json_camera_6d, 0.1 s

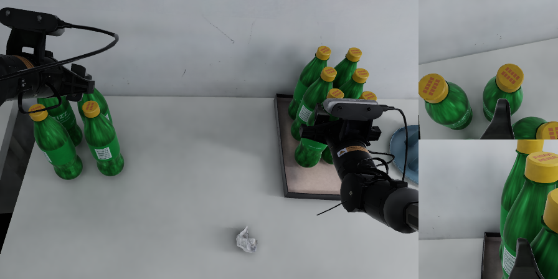R 240 -58 699, 0 -63 77, 100 4 3, 38. L -233 -103 587, 11 -16 98, 98 20 -8, 53. Camera 721, 5 -56 -83
{"right": {"position": [0.240, -0.058, 0.699], "rotation": [0.047, -0.772, -0.633, 0.999, 0.035, 0.031], "gripper": 0.038}, "left": {"position": [-0.233, -0.103, 0.587], "rotation": [0.185, -0.966, -0.179, 0.976, 0.201, -0.077], "gripper": 0.053}}

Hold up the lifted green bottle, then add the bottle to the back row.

{"right": {"position": [0.232, -0.099, 0.625], "rotation": [0.029, -0.748, -0.664, 0.997, -0.028, 0.075], "gripper": 0.000}, "left": {"position": [-0.191, -0.086, 0.553], "rotation": [0.257, -0.944, -0.209, 0.946, 0.289, -0.143], "gripper": 0.053}}
